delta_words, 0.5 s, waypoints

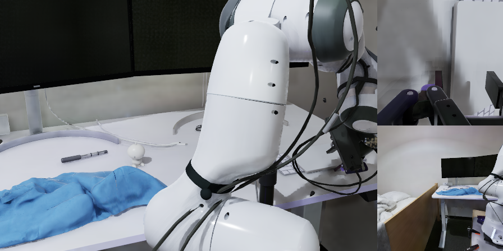R 401 529 1108, -23 74 64, -26 -68 69, 48. Camera 567, 0 36 93, 100 0 0

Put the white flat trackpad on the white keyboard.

R left 6 up 106 near 52 tipnear 2 open 12
